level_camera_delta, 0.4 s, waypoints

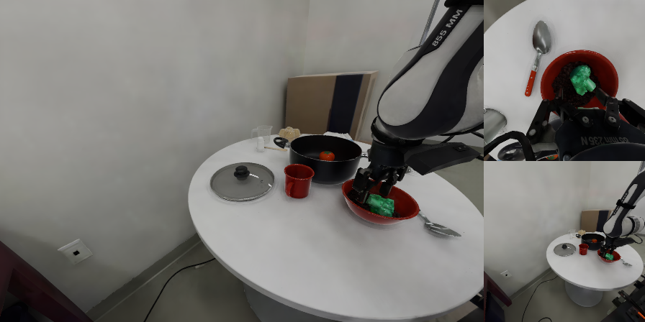R 331 324 352, 0 100 0, -96 0 -28, 79. Camera 370, -3 47 88, 100 7 0

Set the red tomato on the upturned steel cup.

R501447509500504500499
